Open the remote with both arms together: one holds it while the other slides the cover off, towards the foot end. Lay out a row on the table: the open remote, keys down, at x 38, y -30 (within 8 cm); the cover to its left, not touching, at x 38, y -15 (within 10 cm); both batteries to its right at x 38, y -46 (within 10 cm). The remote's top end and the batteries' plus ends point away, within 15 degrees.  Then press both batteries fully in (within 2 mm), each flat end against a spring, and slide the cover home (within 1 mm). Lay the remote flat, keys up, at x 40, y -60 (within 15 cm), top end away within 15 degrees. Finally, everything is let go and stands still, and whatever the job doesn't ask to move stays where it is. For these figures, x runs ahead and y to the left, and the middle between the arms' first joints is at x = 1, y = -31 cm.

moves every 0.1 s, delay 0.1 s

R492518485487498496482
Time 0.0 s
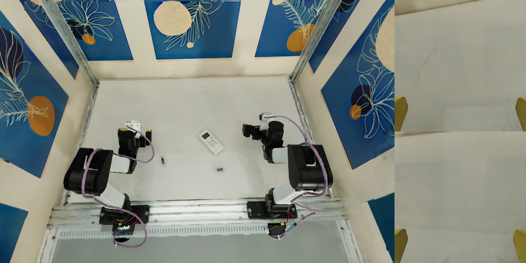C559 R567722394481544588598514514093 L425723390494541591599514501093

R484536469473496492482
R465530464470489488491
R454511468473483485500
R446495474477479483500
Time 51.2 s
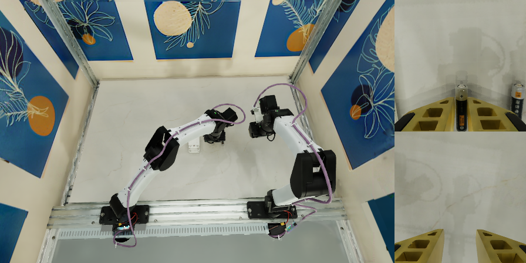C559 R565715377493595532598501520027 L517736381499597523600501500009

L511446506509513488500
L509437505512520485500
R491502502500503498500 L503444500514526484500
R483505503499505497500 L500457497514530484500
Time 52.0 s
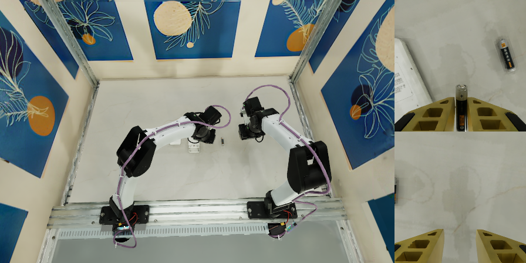C559 R552720376496596526598499519027 L510726375525594525591487460009

R441506517500516502500 L492469479520558475500
R439506522502516504500 L487473476522562475500
R461513513501514501500 L481482477524562478500
R483519503499511499500 L477490478525561480500
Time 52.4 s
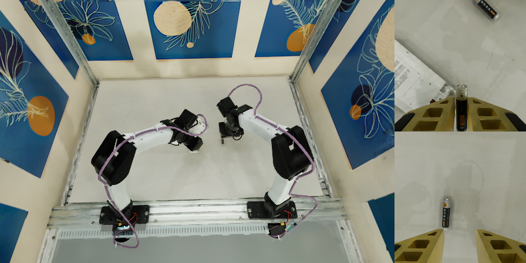C559 R531724380495597525599502510027 L500726368549586514559478423009

R499514499499509498500 L483488488527554483500
R503508500499506497500 L488484496528546485500
R504506499499504497500 L501479499523533487500
R504506498499503497500 L506481496516523490500
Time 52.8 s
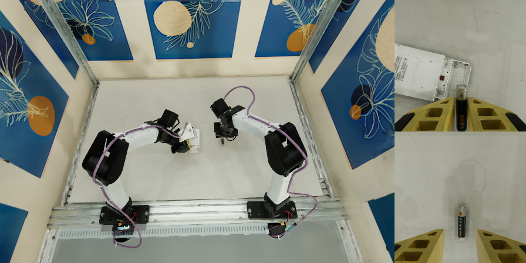C559 R528726381496597525600503504027 L490728366561579503518490402009

R504506498499502497500 L509484493510515492500
R503506498499502497500 L508485494506510493500
R503505498499501497500 L507486495504507494500
R502504498 L506486495503505494500
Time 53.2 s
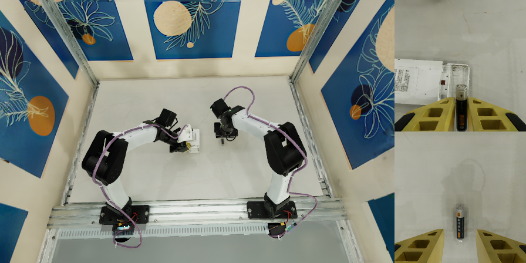C559 R529727381497597525600502502027 L491727365564577501506497400009

R501502498 L505487496503504495500
R501501498 L504489498502502496500
R501501498 L503494499
R501501498 L501498500
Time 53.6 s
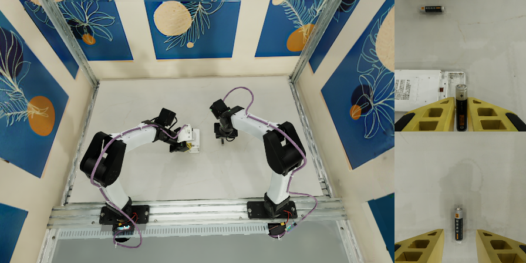C559 R529728381499597525600501502027 L492723364568574501502499400009

R501501498 L500501500
R501501498
R500501498
hold
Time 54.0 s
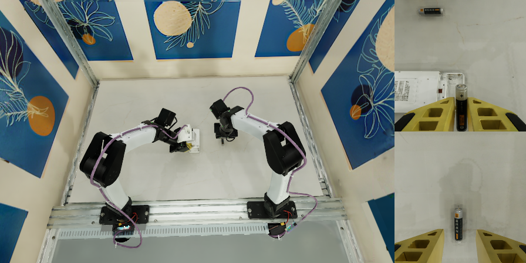C559 R529728381499597525600501502027 L492723364568573500501499400009

hold
hold
hold
R500509500 L508502501500500499500
R499518500 L517504502500501498500
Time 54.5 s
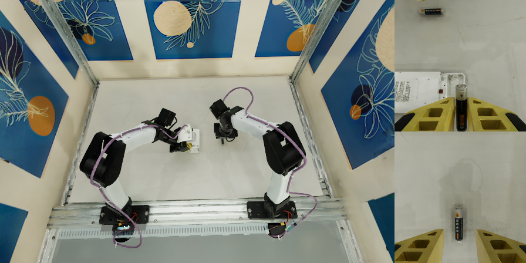C559 R529728381499597525600501502027 L492723364568573501501500400009

R499524499 L518509502
R497522503 L517515502498501498500
R494511507503500502500 L511518503497499499500
R494505510504500503500 L507520503497499500500
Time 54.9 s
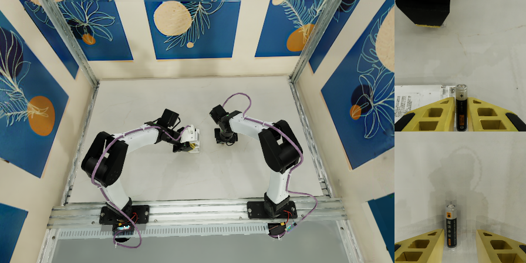C559 R530736378502598520600498502027 L496723365570571502500503400009

R494502510505500503500 L505520501497499500500
R495503508504500503500 L504521499496499501500
R496502506503500502500 L503523498496499501500
R496500506503500502500 L502522498496500501500
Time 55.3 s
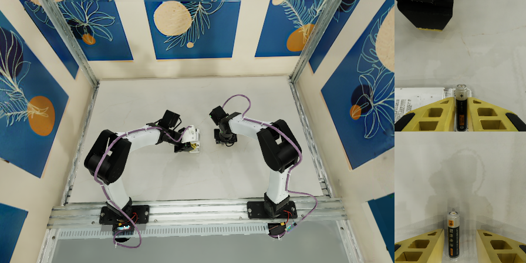C559 R530738379501598522600499502027 L497726366571570503500504400009

R496499507503500502500 L502522498496500501500
R496499506503500502500 L502522498496500501500
R496499506503500502500 L502519497496500501500
R496499506503500502500 L502516497496500501500
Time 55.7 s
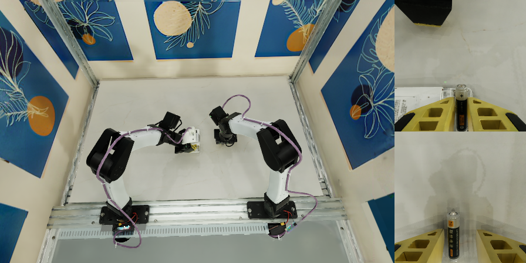C559 R530738379501598522600499502027 L497729366571570503500503400009

R496499506503500502500 L502514497496500501500
R497499505 L501514497496500501500
R498499502 L501514496495500502500
L501514496495500502500
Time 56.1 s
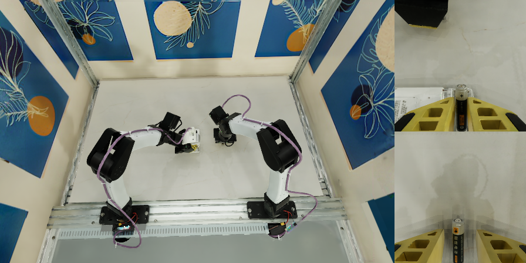C559 R529738381499597525600501502027 L498729366571570503500504400009

L501512496496500502500
L501506498
hold
hold
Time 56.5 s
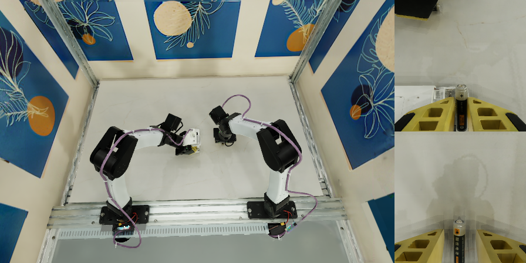C559 R529738381498597525600501502027 L498732365570571500500500400009

hold
R501500499499500499495 L500500501499500500514
R501500499499500499495 L500499501500500500507
R501500499499500500490
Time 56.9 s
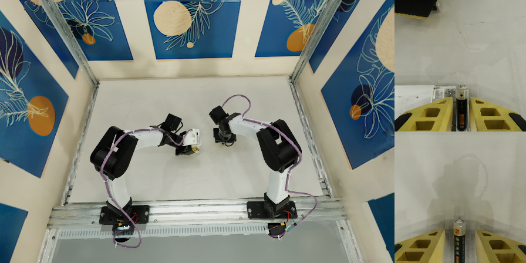C559 R529738381499597525600501502024 L498733365570571500500500400016

R500499500500500500490 L500498501
R500499500500500500490 L500498501
R501499500500500500492 L500498501
R500499500500500500494 L500498501
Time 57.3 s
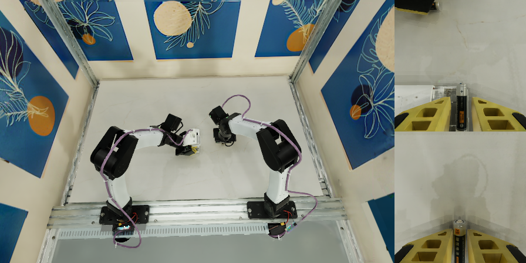C559 R529738381499597525600501502011 L498733365570571500500500400017

R500499500500500500495
R500499500500500500495 L500498501
R500499500500500500495 L500498501
R501486496497500500505 L496496496497500501500
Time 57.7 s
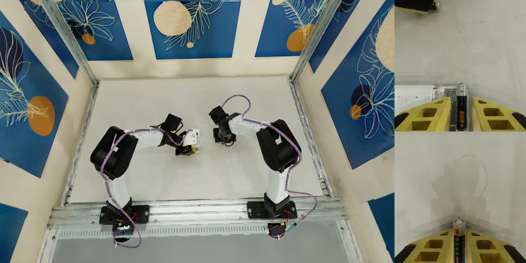C559 R529738381499597525600501502009 L498733365570571500500500400017

R502474492495500499500 L492494492495500502500
R485455502502493507500 L484490495496498506500
R467440514511487517500 L477485500500496510500
R453442507517469522500 L464479503497484516500
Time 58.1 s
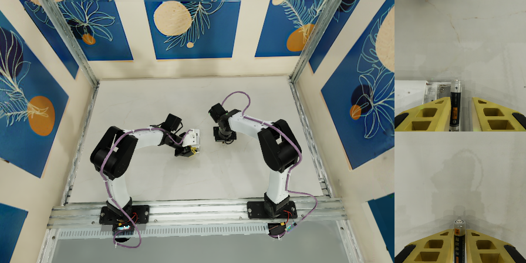C559 R528733380499597523600500503009 L496733363568573496500494400017

R444447498521452524500 L453477504494472521500
R443468484521440523500 L446481500488461526500
R446487475520435520500 L442486497484453529500
R449493473520433520500 L440490495481449531500
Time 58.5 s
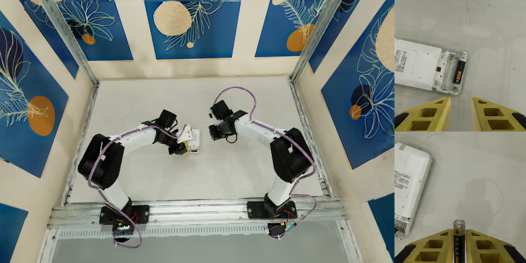C559 R517723377472592528590515542009 L486725363555583505524489404017

R448488475521432522500 L439491493480447532500
R448481481524434523500 L440488492480447532500
R452482485525436522500 L440486491480447532500
R460489490524445517500 L445485496482447529500
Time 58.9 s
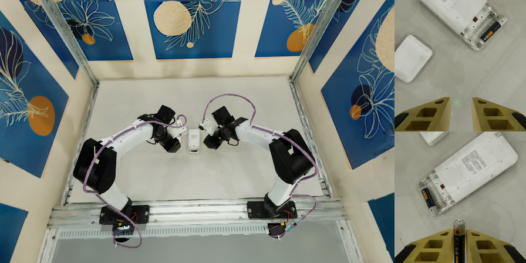C559 R506724369446583513548517586009 L473721363529595507569484429017

R467495496522453514500 L449489499483448527500
R473489502518467512500 L457497503485454523500
R478482505514478512500 L464500505489461519500
R482480504510486511500 L472501502493474515500
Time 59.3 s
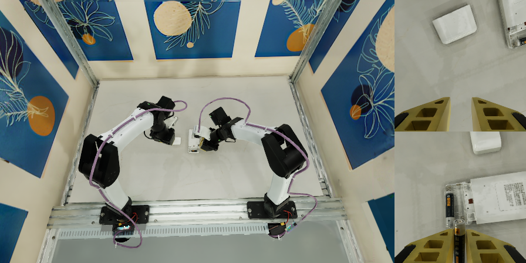C559 R501727366439579501510507599009 L465716366511599501595490470016

R485483503507491510500 L477502499496485512500
R486485503505493509500 L481502496497492510500
R487485503505494509500 L483503497498495509500
R488487503504495508500 L484503499499497508500
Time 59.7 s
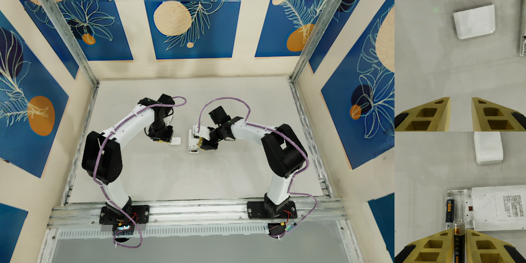C559 R499726367437577500504503600009 L462716367507600498599493485016

R491490502503497506500 L484503500500498508500
R495493501502498504500 L486502500500499507500
R498496501 L490502500500499505500
R500498500 L494501499500500503500
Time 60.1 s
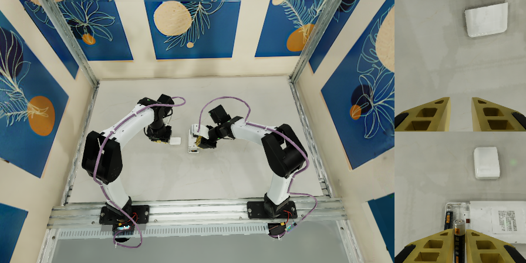C559 R496723367432573500500500600009 L459716367502600498599498487016

L497501499
hold
hold
hold
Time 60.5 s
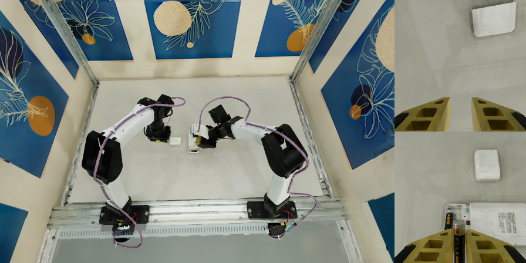C559 R496723367432573500499500600009 L458716367500600498599500487016

hold
R492501499500501501500
R483502498500501503500
R479507498501501503500
R481513499500501503500
R489517500498502501500
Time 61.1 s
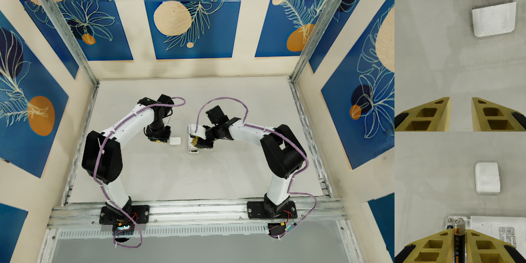C559 R491722367429570501498496600009 L458716367500600498599500487016

R496522501497503499500
R500523499496503499500
R501524497496502498500
R502523495496502498500
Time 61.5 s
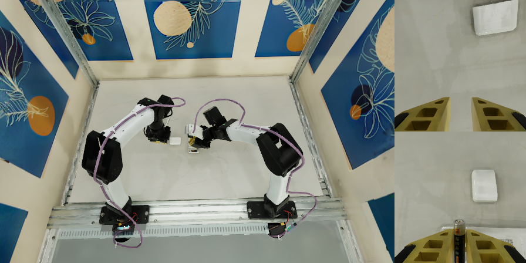C559 R489723368427568502498495600009 L458717366499600497599500487016

R503524494496502497500
R503524494496502497500
R503523494495502497500
R504525494495502497500
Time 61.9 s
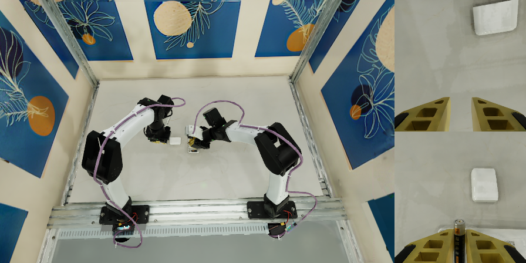C559 R488725369427568503498494600009 L458717366499600497599500487016

R504525493495502497500
R504524493495502497500
R504521493495502497500
R504518494495502497500
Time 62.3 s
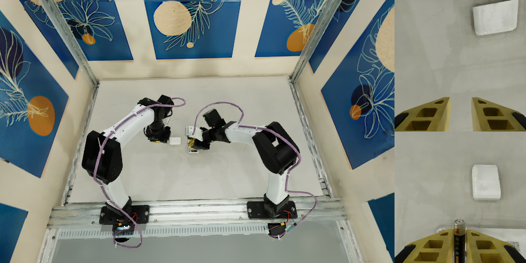C559 R488727369427568502498495600009 L458717366499600497599500487016

R505518493495502497500
R505518493495502497500
R505518493495502497500
R504516494496501497500
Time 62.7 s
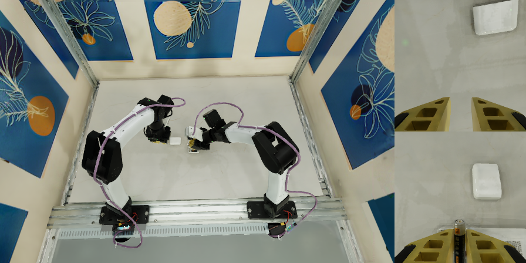C559 R489729368427568502499496600009 L458717366499600497599500487016

R502509496498501498500
R501503499
hold
hold
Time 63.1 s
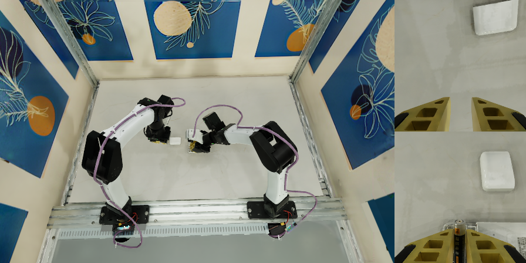C559 R489732367428570500499499600009 L458717366499600497599500487016

hold
hold
hold
hold
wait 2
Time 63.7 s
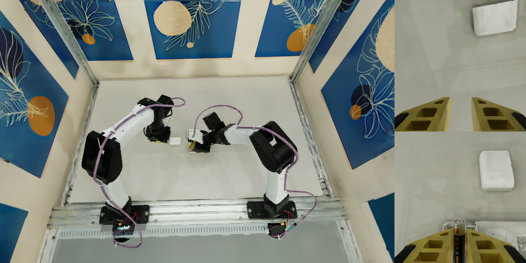C559 R489732367429570501500499600009 L458716366499600498599500487016

hold
R500499500500500500514 L500500500500500500540
R500499500500500500507 L500500500500500500540
L500500500500500500536
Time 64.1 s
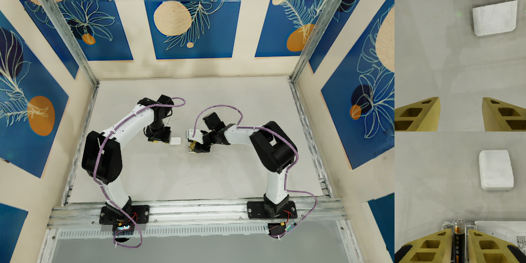C559 R489732367429570501500499600016 L458716366499600498599500487045

L500500500500500500516
L500500500499500500508
hold
hold
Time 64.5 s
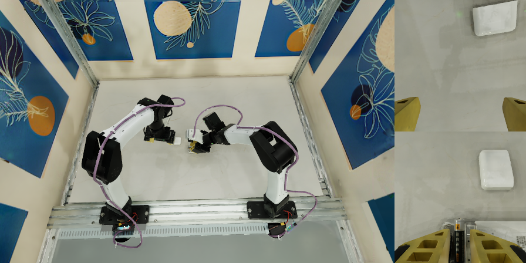C559 R489732367429570501500499600016 L458716366500600498599500487071

hold
R505497495497499499500
R509494489494499497500
R508475485492496504500
R504454483491493511500
R517444490480500520500 L517502502501499496500
R532443500469509525500 L533503505502498491500
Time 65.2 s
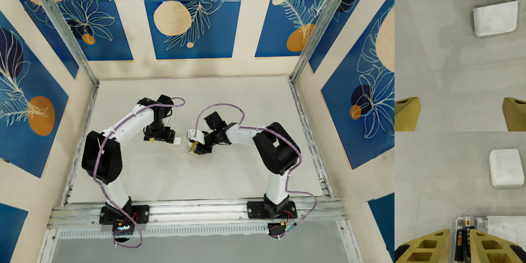C559 R492728363427568494498506600016 L458716366500600498599500487071

R547451507457517528500 L551506506502496487500
R554458505450520529500 L565508508502494485500
R554462502448519531500 L573511508501492485500
R553460504451518532500 L575513508501490485500
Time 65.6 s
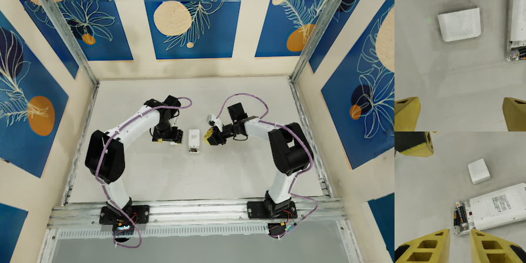C559 R508717371412546494515541590016 L470717366509600499599491488071

R551458508457518531500 L571513507501489485500
R550458512463518530500 L567513507501489486500
R543459510473514526500 L546519504500490491500
R537458508481511523500 L527525501498492496500
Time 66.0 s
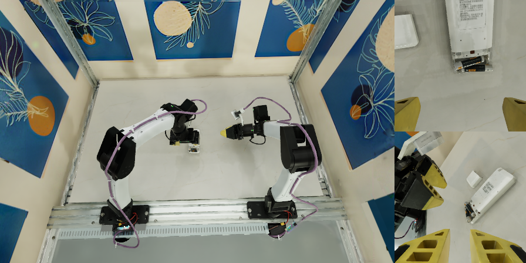C559 R526711376403522505521579558016 L489721366520598499598480494071

R528461502484508519500 L514521501498494498500
R524466497483506517500 L507518500498496499500
R519469495486504514500 L505516498498497499500
R516471494489503512500 L505514498498498500500
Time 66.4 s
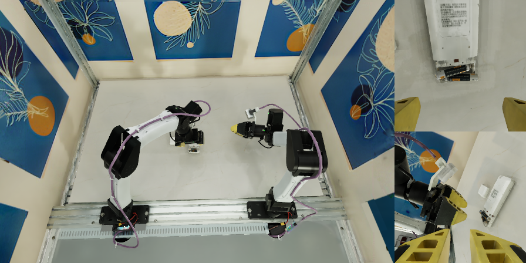C559 R536705377402507517513593536016 L493723367523597500597477498071

R514484494478502512500 L504514498498498500500
R514499495464503513500 L505513498
R510505497469501510500 L504511498
R506502497480500506500 L503508497
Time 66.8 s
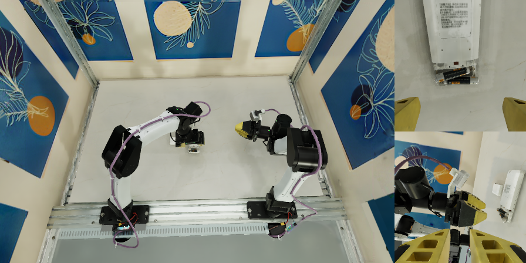C559 R540702376402500522503599511016 L493725367523597500597477499071

R503495498493499503500 L502503498
R503496498
R503499498
R503501499
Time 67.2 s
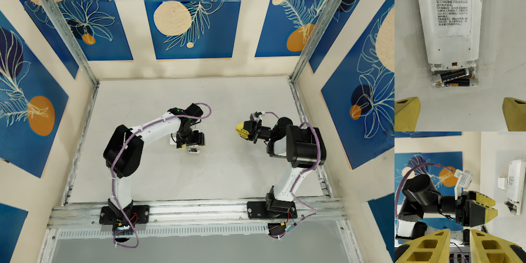C559 R540701376402499522499600500016 L494727366523597499597477500071

R503503499
R502503499
R501502500
hold
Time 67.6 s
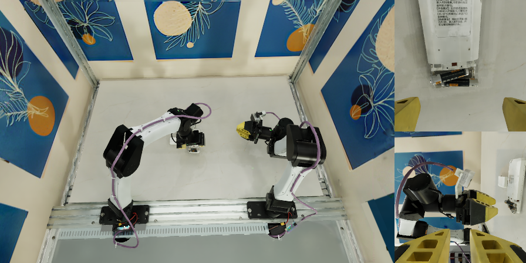C559 R541702376402499521498600499016 L494727366523597499597477500071

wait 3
L500507499
L500513498501500500500
L500516498
L501512500
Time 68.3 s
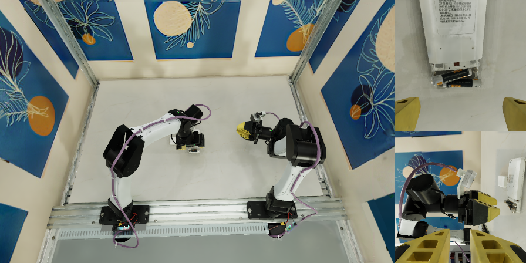C559 R541702375402499521498600499016 L493729365522597498597478500071

L503508504503500499500
L503508505503500499500
L502510504
L501511503
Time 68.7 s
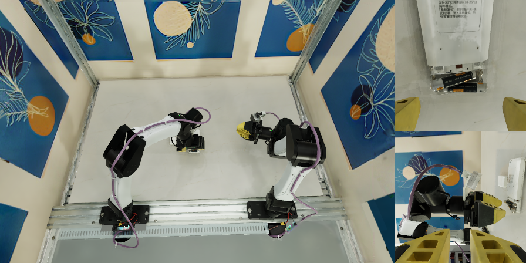C559 R541702375402499521498600499016 L493732364523597499597477499071

L501511503
L501510503
L501507504
L501504504
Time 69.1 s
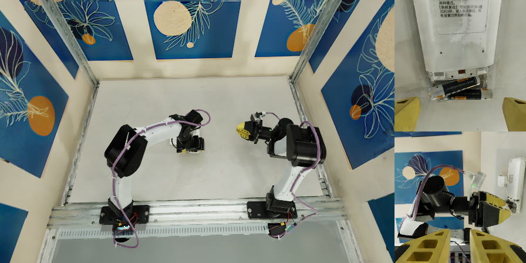C559 R541702375402499521498600499016 L493735364523597499597477499071

L501502504
L500502503
L500502503
L500502503
L500502503
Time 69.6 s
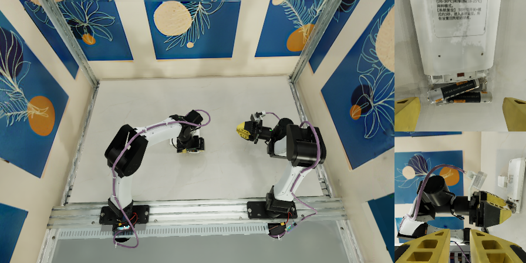C559 R541702375402499521498600499016 L494735365523597500597477499071

L499501502
hold
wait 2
L499500501501499500495
L499500501501499500495
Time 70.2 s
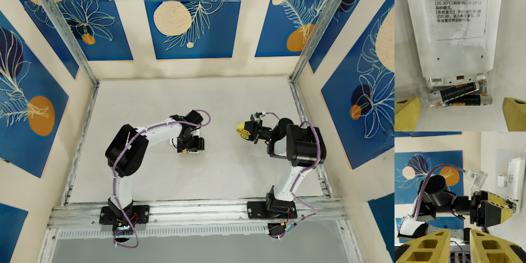C559 R541702375402499521498600499016 L494736365524597500597476499070

L499500501500499500494
L499499501500500500494
L500498501500500500494
L500499501500500500494
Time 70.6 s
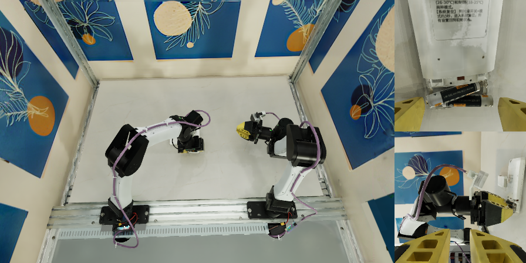C559 R541702375402499521498600499016 L494736365524597500597476499062

L500498501500500500494
L500498501500500500494
L500498501500500500494
L500499501501500500494
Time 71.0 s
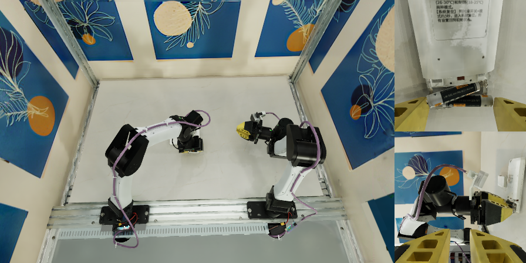C559 R541702375402499521498600499016 L494736365524597500597476499054

L500498501501500500494
L500498501501500500494
L500499501500500500494
L500499501500500500494
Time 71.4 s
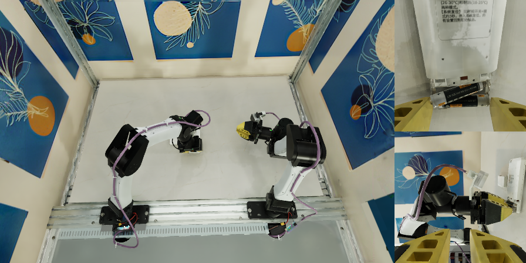C559 R541702375402499521498600499016 L494736365524597500597476499048

L500498501501500500495
L501498501501500500495
L501499501501500503507
L501500501501500506500
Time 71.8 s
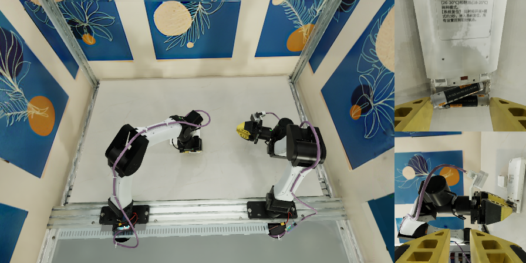C559 R541702375402499521498600499016 L494736365523597500597477499048

L502501501501500508500
L502504499500499510500
L498507497498499511500
L496507497498499513500
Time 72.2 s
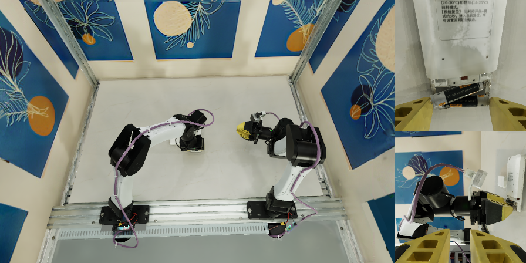C559 R541702375402499521498600499016 L495736366518598503598482498048

L495505497498499510500
L495505496499499507500
L494505495498499505500
L494504495498499504500
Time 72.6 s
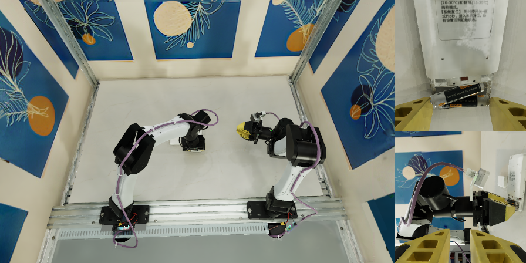C559 R541702375402499521498600499016 L496736367512599503599488499048

L495504495498499504500
L495504495498499504500
L496504496498500503500
L498503497
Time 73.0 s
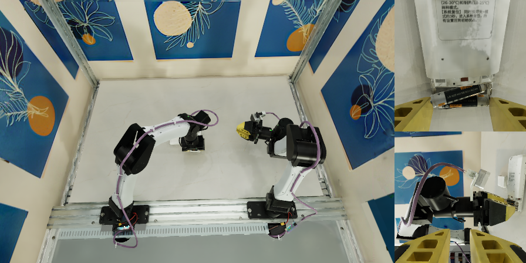C559 R541702376402499521498600499016 L495736366510599503599490500048

L498503497
L498503497
L499502497
L499501498
